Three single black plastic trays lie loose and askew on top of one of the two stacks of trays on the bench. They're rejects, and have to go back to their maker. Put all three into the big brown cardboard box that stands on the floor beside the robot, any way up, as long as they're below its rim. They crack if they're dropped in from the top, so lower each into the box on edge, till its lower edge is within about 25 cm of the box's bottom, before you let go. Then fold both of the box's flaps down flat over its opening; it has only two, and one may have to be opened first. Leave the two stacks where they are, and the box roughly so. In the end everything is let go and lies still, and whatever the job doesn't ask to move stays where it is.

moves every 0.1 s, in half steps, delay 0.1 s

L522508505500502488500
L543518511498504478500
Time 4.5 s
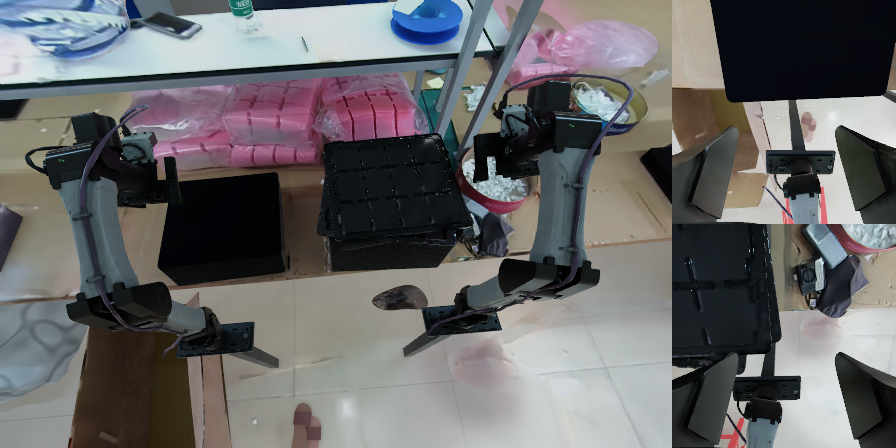C561 R594654364499587549600497508087 L394657350494589546600501509087

L592538524495508451500
L634556535492510429500
R493514514496498505500 L660564542489512412493
R484528527494496509500 L672562546489510405493
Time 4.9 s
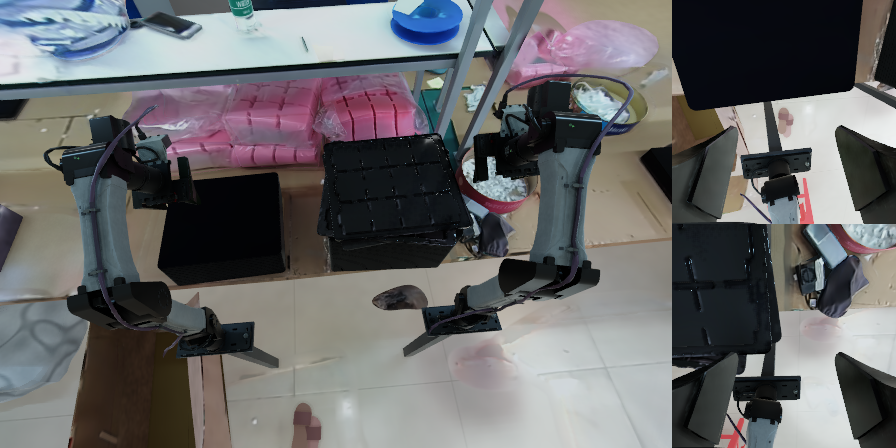C561 R594654364499587549600497508087 L406663353514589543598482506086

R466558558486492519500 L677552550494510402493
R452584584480488527500 L680546550494510399500
R436600601477486534500 L680538553496510398495
R428604606477484538500 L677532557496510398500
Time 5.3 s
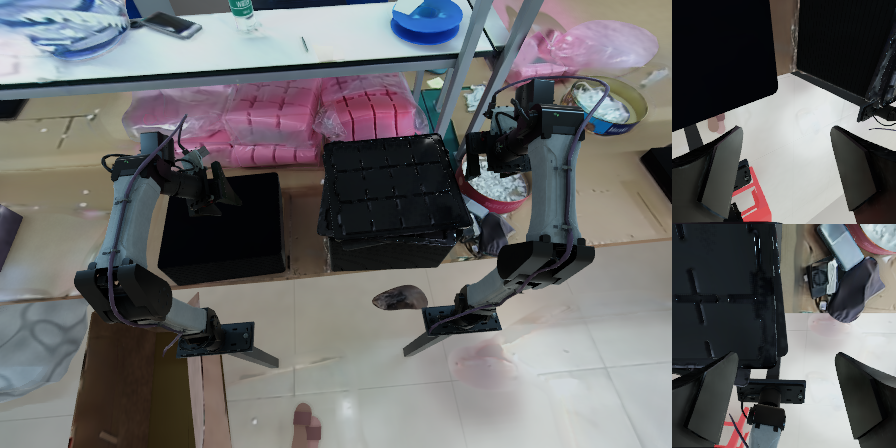C561 R591664373491591541599505511087 L431676358554577534581442505078

R432596589483486537500 L676526558497510395495
R439586575487490532500 L674518559498510394500
R454570546496494524500 L666508557501512402500
R466566522499496517500 L658496557505516409500
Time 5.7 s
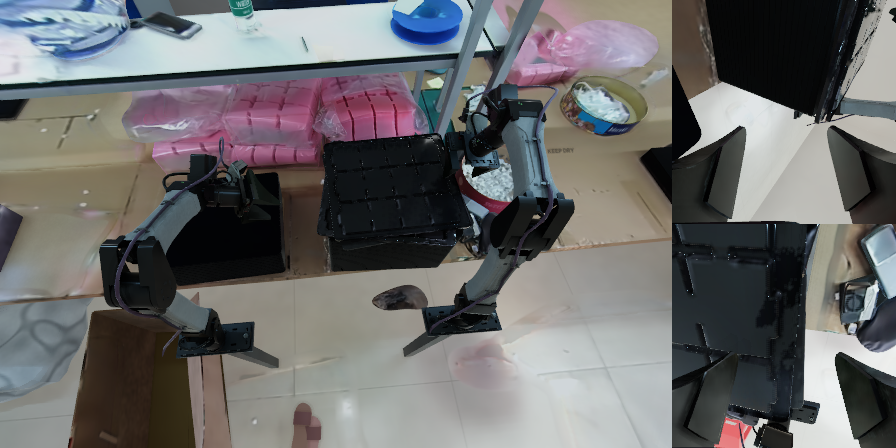C561 R584681387476593529597520516087 L457689364583549528548413510073

R475554506499498513500 L645484547509520425500
R480534506503500508500 L636484534510522441500
R483518506504500507500 L609480518510522456500
R483522506 L573472506511518469500
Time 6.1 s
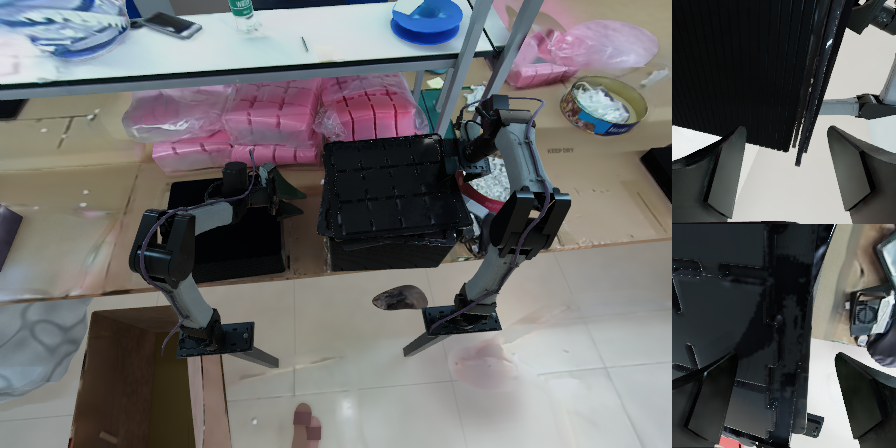C561 R582688387472592528596524516087 L477695372595523523521403510073

R483522506 L529460505513510480500
R484522505 L509462506511506488500
R484522505 L504474502506504491500
R484522505 L503482501504504495500
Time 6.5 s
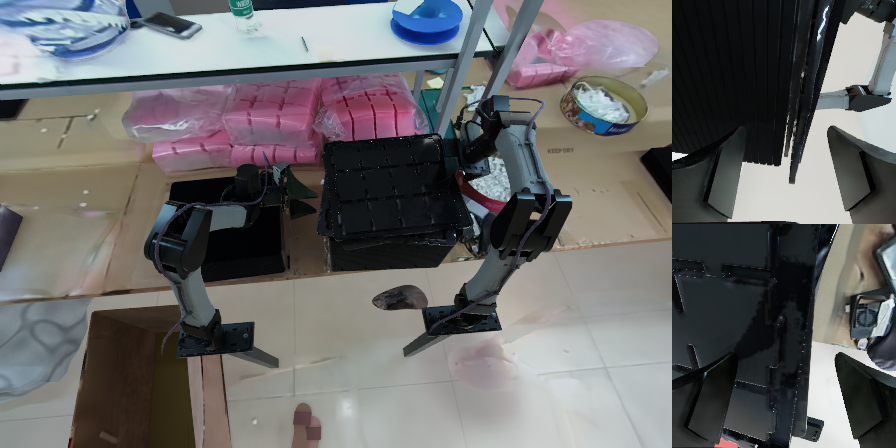C561 R582688388471591529595525517087 L484693372597514519513401506073

R486522504 L503486501504504495500
R486522504 L503490501502506496500
R486522504 L503490501502504496500
R486522504 L501494502
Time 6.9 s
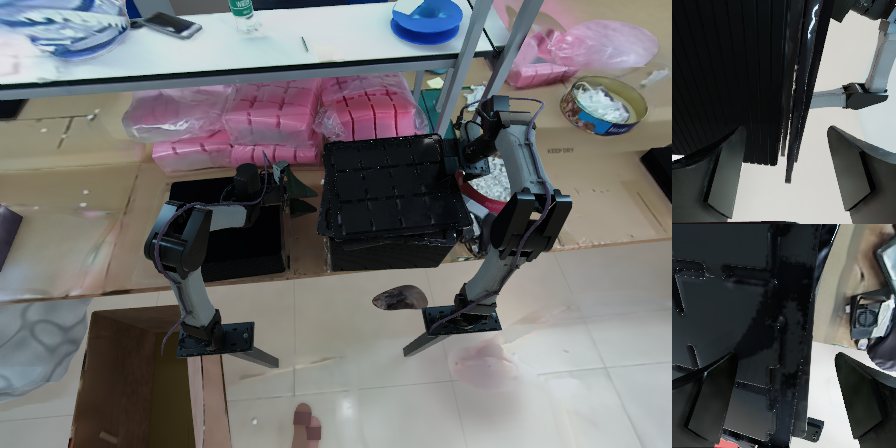C561 R582688388471591529595525517087 L484691372598512519511401505073

R486522504
R486522504
R486522504
R486522504
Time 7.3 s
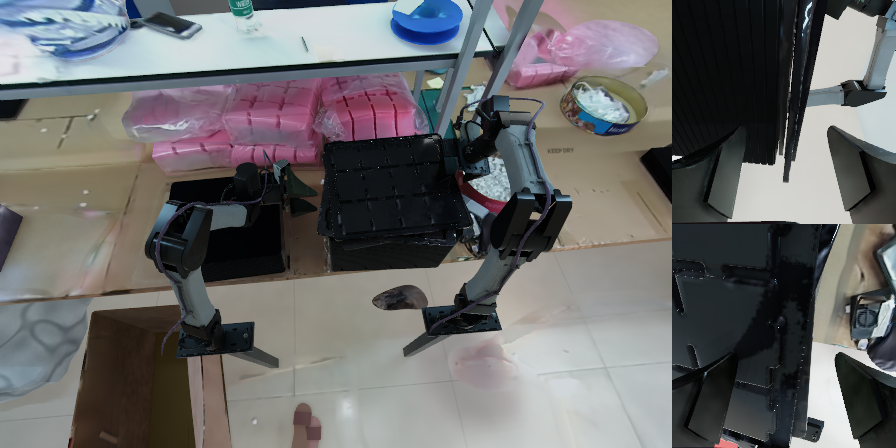C561 R582688388471591529595525517087 L484690372598511518510401504073

R486522504
R486522504
R483518504 L500496500506500501500
R479514504 L500490500509500503500
R465510501 L500490500508500502500
R451504498 L500492500507500503500
R432504494 L499494498
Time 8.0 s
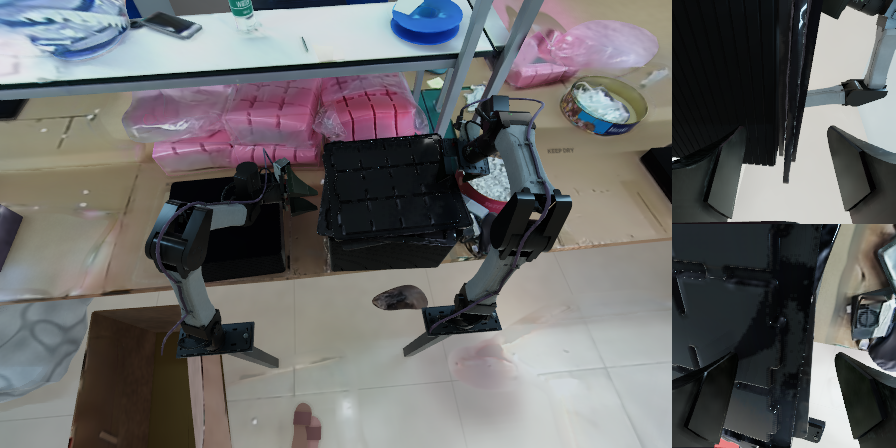C561 R581688388471591530595525517087 L484690372598511518510401502073

R425506487 L499494498
R429506482 L498496497
R420506476494502502500 L498496497
R413508473493502504500 L498494497
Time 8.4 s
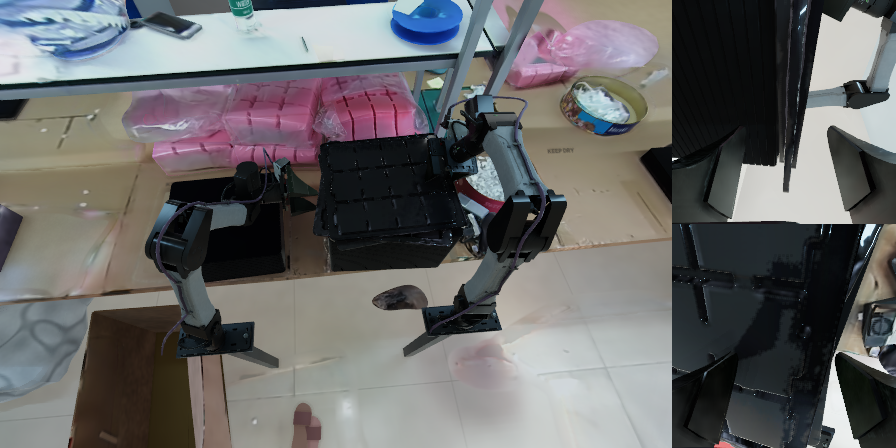C561 R572687388471591531595524518087 L484690372598511517511401501073

R412508471492502505500 L499492498
R420508468492504505500 L499490498
R427508471491504504500 L499488498
R441508471491504504500 L500488500504498500485
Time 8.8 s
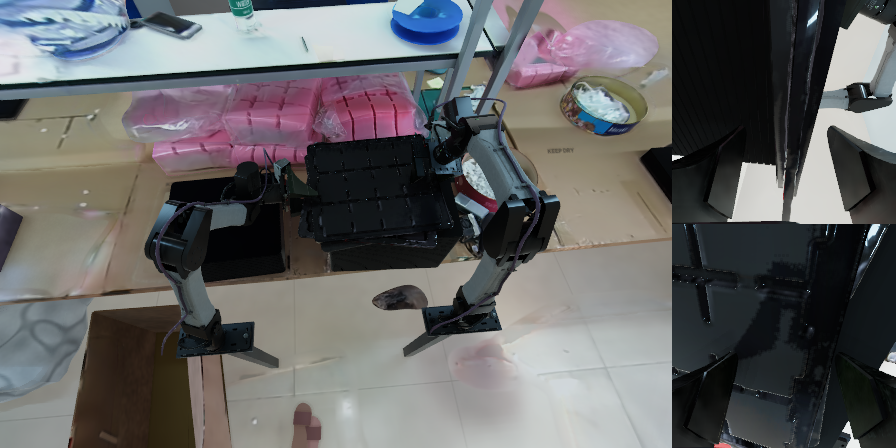C561 R562687387471590532595523519087 L484690372598512517512401502073

R455508474491502504500 L500494500502498499485
R469508477491502504500 L498500501500498500476
R477508479491502504500 L499504503500498500485
R477508479492502505500 L501504502500498500491
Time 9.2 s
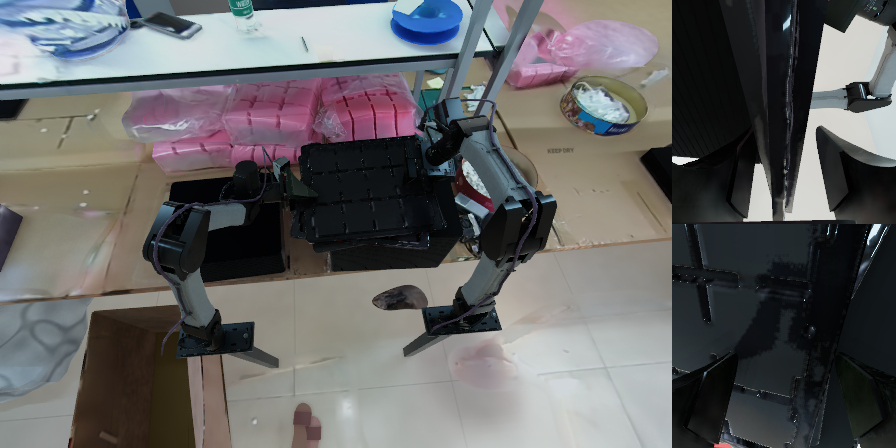C561 R558687386472591532596523518087 L484689372598511517512401500043

R478508481492502505500
R478508481492500505500
R480508480492500505500
R483496480492500505500 L498502501500500500478
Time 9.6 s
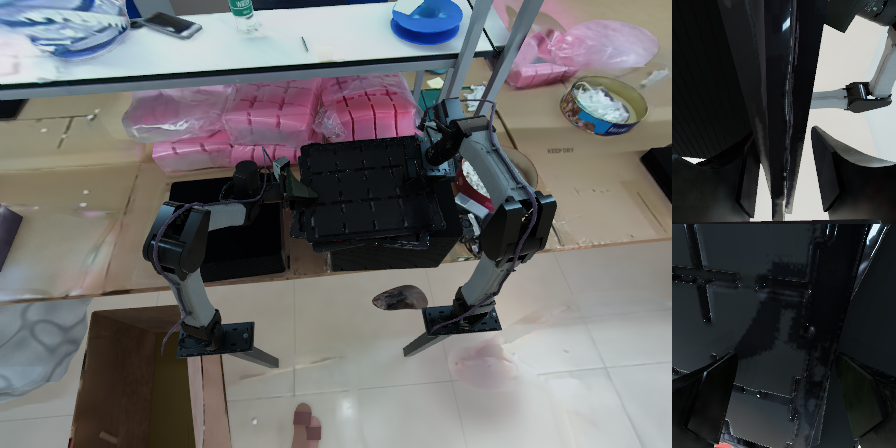C561 R557687386472591532596524518087 L484689372598511517512401500043

R489484483491500504500 L500504500500500500478
R502458484492498503500 L500502500500500500466
R513432487 L499502498500500500469
R544414479505502497500 L499500498500500500469
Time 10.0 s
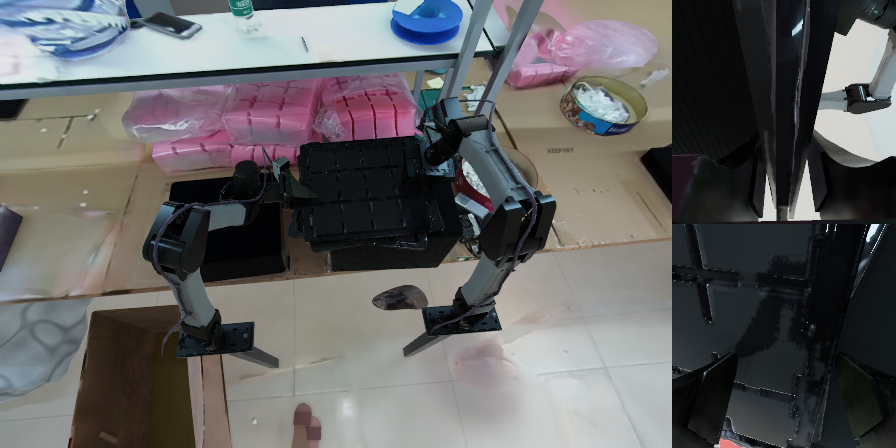C561 R557685385472591530596524516087 L484689372598511518511401500032

R580414472514506489500 L499498498500500500469
R609418458520508483500 L496482498
R634408454527510475500 L493466497498500501490
R641410449531508471500 L486428493495498503490
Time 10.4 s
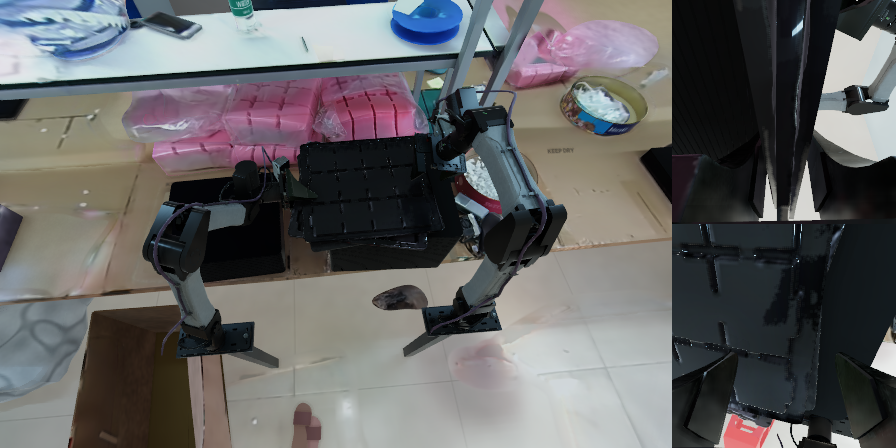C561 R563675382473590535596523513087 L484688372598511518511401500031

R641422449529508467500 L477394491493496504490
R632438453523506466500 L452370481490482511490
R622446457519506466500 L427364471488468518472
R597460466514504470500 L405362459486456523472
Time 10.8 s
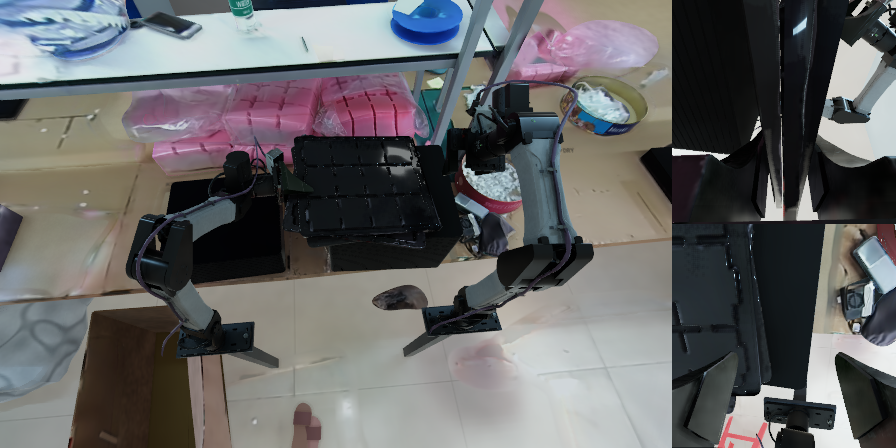C561 R581663376484585550599513509087 L481675369596515522515401504029

R575468473510502475500 L399354454491452527472
R554476480508500478500 L399352446494452528490
R542482485505498482500 L400354441494452528490
R536482486505500485500 L409370440492456524490
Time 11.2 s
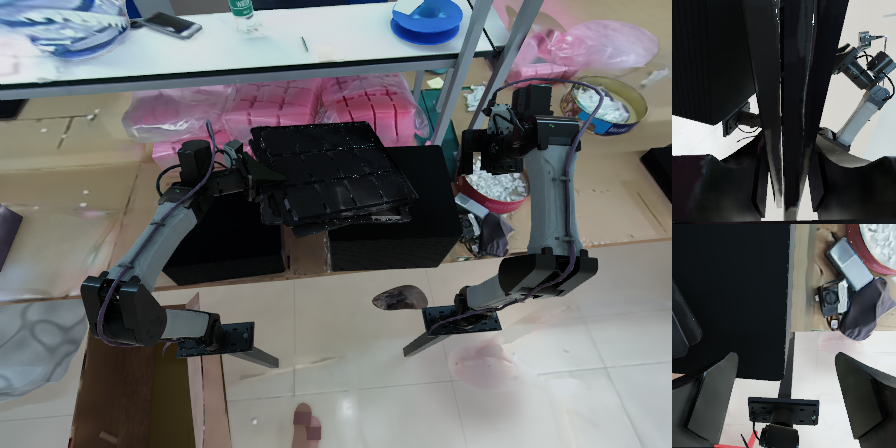C561 R588660373490584553599507508087 L463652362581532549528405516029

R535482487505500485500 L417384442491460523490
R533482488506500487500 L441414453494472516490
R533482488506500487500 L458436461495482510490
R527484490504502488500 L479458471500492504490
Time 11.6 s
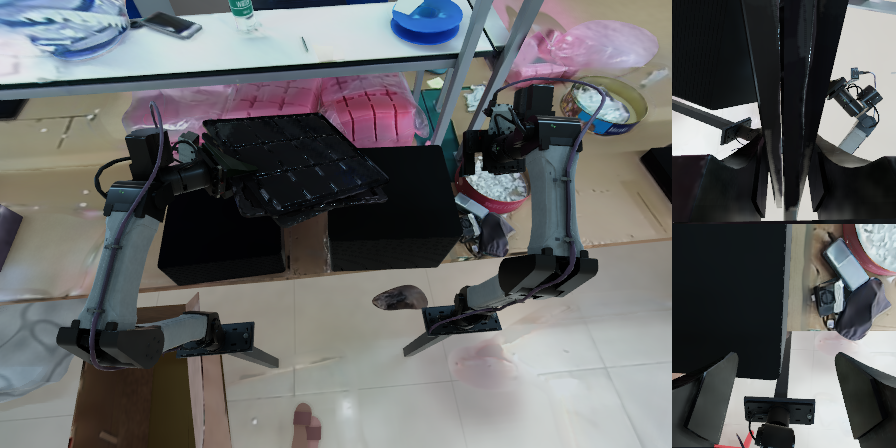C561 R589660373491584553599505509087 L452640357566544561534410527029

R517488494502500492500 L491460479507500500490
R509492499 L500454488514504496490
R504492502 L505444492520506494490
R500492504 L504438495523506495490
